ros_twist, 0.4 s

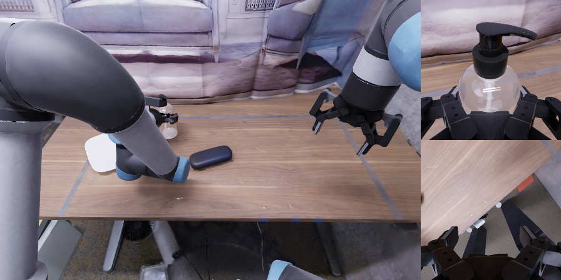R 330 -241 308, -2 2 -100, -67 -75 0, 85. L 671 212 104, 84 -23 -50, -26 -97 0, 66. Camera 5 26 656, 69 2 -73, 0 -100 -2

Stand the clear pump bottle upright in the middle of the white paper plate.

right_twist: {linear: {x: 0.000, y: 0.000, z: 0.000}, angular: {x: 0.00, y: 0.00, z: 0.00}}
right_gripper: {position: 0.085}
left_twist: {linear: {x: 0.001, y: 0.000, z: 0.083}, angular: {x: 0.00, y: 0.00, z: 0.00}}
left_gripper: {position: 0.026}
